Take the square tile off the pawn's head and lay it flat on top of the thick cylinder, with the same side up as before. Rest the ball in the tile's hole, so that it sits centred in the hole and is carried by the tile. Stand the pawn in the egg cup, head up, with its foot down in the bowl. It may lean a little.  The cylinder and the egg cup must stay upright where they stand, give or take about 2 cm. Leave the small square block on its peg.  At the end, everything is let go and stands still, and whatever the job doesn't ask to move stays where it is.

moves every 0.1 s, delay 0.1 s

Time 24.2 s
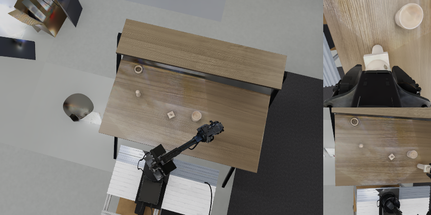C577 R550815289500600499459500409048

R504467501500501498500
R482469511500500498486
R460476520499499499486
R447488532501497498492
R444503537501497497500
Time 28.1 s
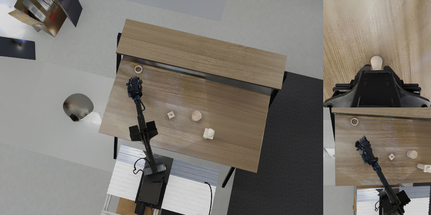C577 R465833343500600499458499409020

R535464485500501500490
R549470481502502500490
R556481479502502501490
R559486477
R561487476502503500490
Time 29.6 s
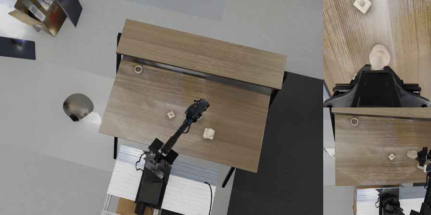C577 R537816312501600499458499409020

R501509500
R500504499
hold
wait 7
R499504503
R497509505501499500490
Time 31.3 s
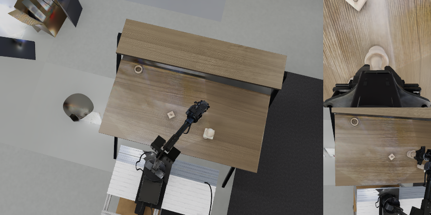C577 R538823313501600500458500409027

hold
hold
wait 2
R502492502
R504485503500501498500
R504476500500502498515
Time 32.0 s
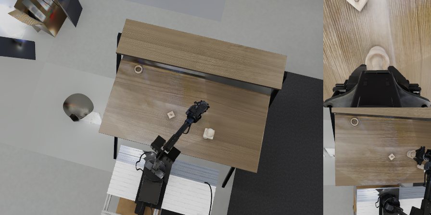C577 R538823313500600499458499409034

R503469498501502499515
R489474481501502499508
R475479464500501499500
R475485466
R483491475
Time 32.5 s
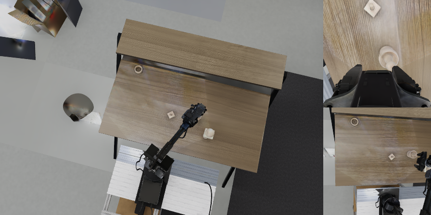C577 R532812306499600500458500409048

R492495487
R498497494
R501498497
R501498498
R501498498
R501497498
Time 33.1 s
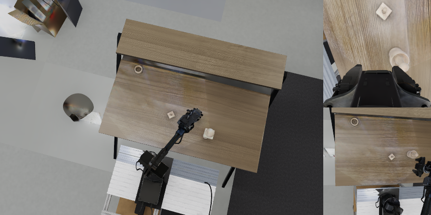C577 R528811302499600500458500409048

R500498498
hold
hold
hold
hold
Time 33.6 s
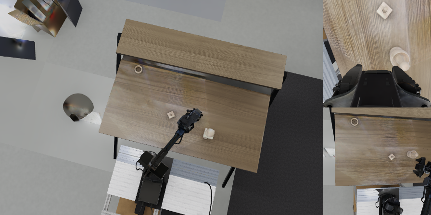C577 R528811301500600499458499409048

hold
hold
hold
hold
hold
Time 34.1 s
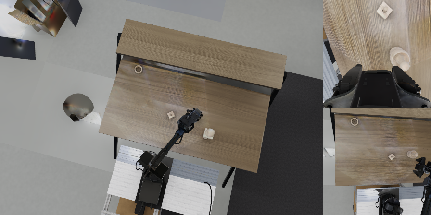C577 R528811301500600499458499409048

hold
hold
hold
hold
hold
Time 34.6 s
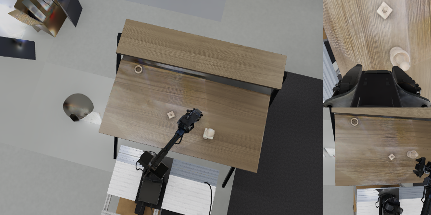C577 R528811301500600499458499409048

done
